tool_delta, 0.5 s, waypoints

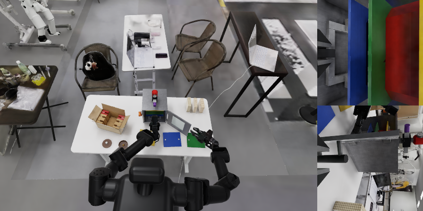R 312 1277 611, -67 21 71, 73 0 69, 26. L -5 1341 733, -1 52 85, 100 0 1, 19. Camera 1380, 2 83 56, 100 -2 0

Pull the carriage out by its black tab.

R500500500500500500501 L460500438500500500491
